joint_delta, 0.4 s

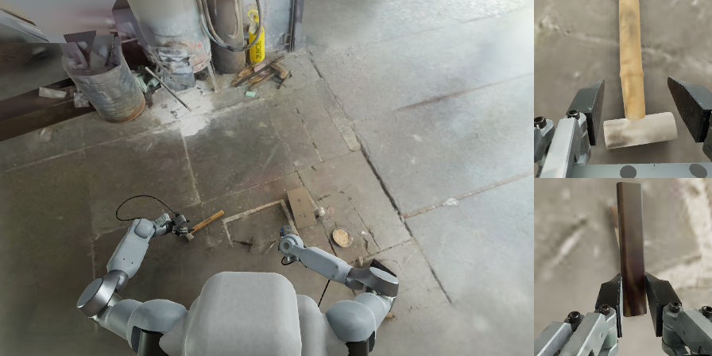R joints -37 55 -42 92 100 -30 59, 345 -114 61, 17 2 -99, 9 -100 0, 19. L joints 48 -37 8 -57 -18 1 47, 446 383 86, 32 -45 -83, -82 -57 0, 52. Camera 51 -34 1462, 44 2 -90, 2 -100 -1

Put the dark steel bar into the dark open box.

R500467503534509499501487 L500500500500500500500501
